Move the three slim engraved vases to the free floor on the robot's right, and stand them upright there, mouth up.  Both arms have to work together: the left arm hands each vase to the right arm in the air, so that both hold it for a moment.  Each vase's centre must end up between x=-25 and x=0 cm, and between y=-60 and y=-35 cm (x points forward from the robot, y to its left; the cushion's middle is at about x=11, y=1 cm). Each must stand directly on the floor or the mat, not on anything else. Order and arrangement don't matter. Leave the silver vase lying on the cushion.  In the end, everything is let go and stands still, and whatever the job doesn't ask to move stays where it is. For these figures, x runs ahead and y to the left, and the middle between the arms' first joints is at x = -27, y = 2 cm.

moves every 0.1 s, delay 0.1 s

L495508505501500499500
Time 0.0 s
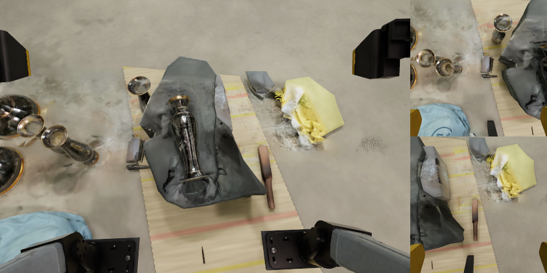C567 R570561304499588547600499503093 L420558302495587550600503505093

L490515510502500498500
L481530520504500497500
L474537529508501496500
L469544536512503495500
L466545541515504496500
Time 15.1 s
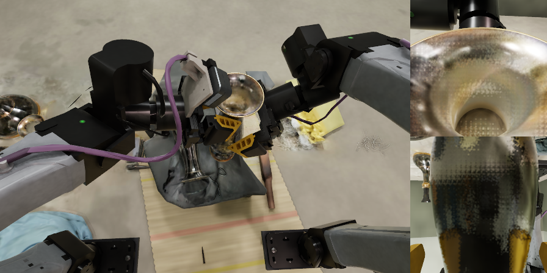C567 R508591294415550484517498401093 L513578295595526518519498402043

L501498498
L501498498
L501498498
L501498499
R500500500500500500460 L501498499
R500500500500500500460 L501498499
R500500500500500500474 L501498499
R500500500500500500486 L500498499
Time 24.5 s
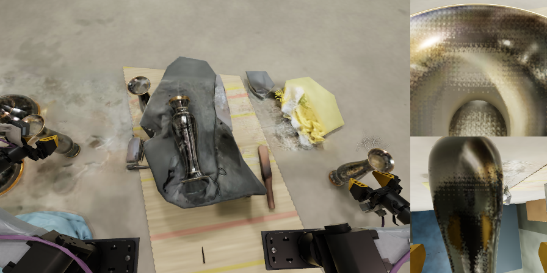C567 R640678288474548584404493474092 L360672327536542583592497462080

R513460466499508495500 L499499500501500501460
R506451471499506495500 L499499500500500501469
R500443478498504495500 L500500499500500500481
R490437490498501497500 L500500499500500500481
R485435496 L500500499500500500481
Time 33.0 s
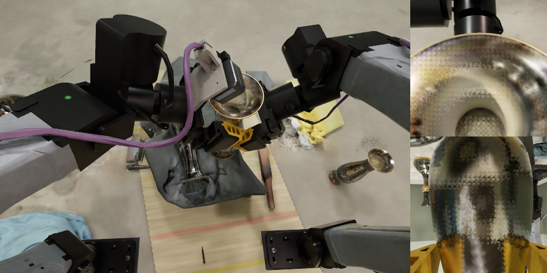C567 R510592294416553486515498401066 L513577294590540516518500402079

R554499507500515502490 L447510489498486503511
R565501507500517502490 L438512501499486502509
R568504506500516502490 L438517515499489502500
R567508504499516502490 L443530530497493503500
R566513504498515503490 L448539533495498503500
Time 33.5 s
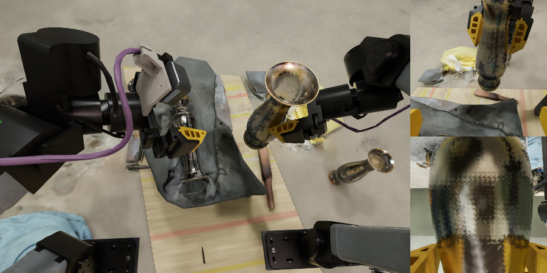C567 R537593302415552512487501401066 L490578299585540534536502407092

R565520504497516502490 L454543532495501502500
R565523504498517502490 L457539532497502500500
R561531500498518501490 L459532533501503499500
R558539496498519500490 L460527535503503498500
R545554489498518500490 L461529535503503498500
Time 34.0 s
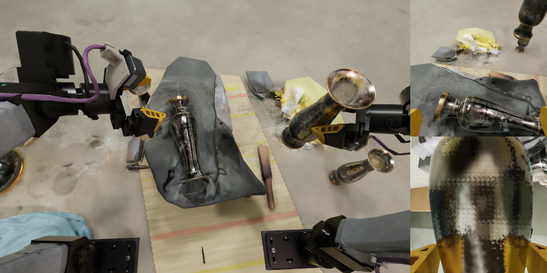C567 R565602305421549537458500409066 L470596316582544535540497409092

R535567483498518500490 L461533534502502498500
R526573482497517500490 L461536532502501498500
R525574486499517499490 L461538531
R528572492500517498490 L462540531501500498500
R530571494500518498490 L462541531
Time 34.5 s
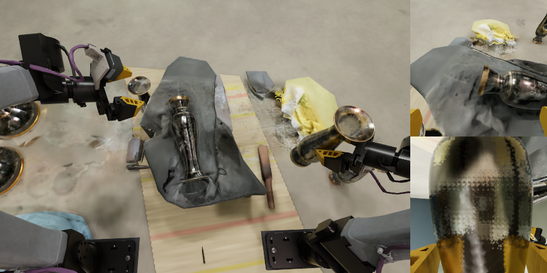C567 R577628298431549554437497422066 L454612332582544538542500409092

R531568497500518498490 L463544529500500498500
R530566498500519498490 L463546528499499497500
R531564499500519499490 L465548526498499497500
R530563500501519499490 L465550525497499496500
R530561501501519500490 L467549523497498496500
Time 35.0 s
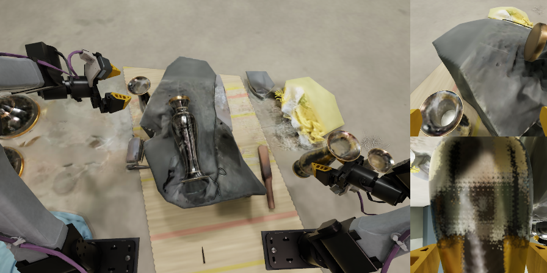C567 R589654297446551567421498439066 L439631348580544541544503410092

R530558503502519500490 L468549520496498496500
R526551505502515500490 L474543513496498495500
R522544506503511499490 L478537510496499495500
R514534505504507499490 L485529503495499495500
R506528502503505500490 L488524501494499494500
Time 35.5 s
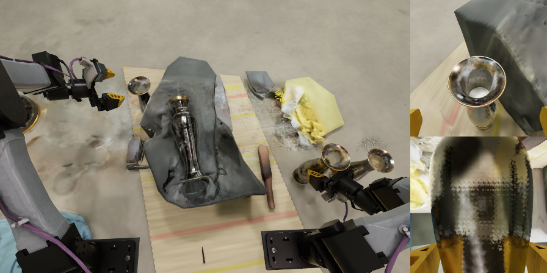C567 R598676297458553574412499452066 L428646359578544544547506412092

R500522500502503502490 L491520497494499494500
R496518499502503503490 L492519495493499494500
R496511499502502503490 L495516491493499494500
R495505498502502503490 L497513489493499494500
R494501498502502503490 L499510488493500494500
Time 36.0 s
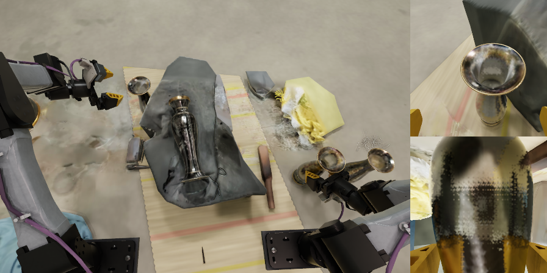C567 R599682298460553575412500453066 L425650361578544545547506412092

R494501498502502503490 L499510488493500494500
R494501498502502504490 L499510488493500494500
R493501497501502504490 L499511488493499494500
R493501497501502504490 L499510489494499495500
R494500497500502503490 L500506492496499496500
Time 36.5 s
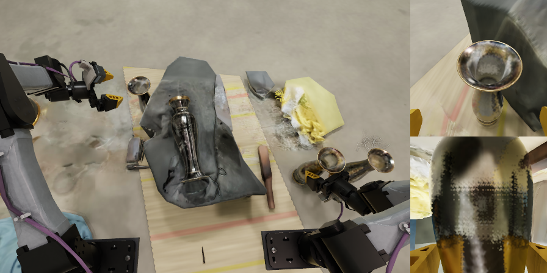C567 R599682298460551576411500454066 L425652359579543543547501412092

R496500499 L501501496498500498500
R496500499 L502500497
R498500499 L502501498
L502501499
hold
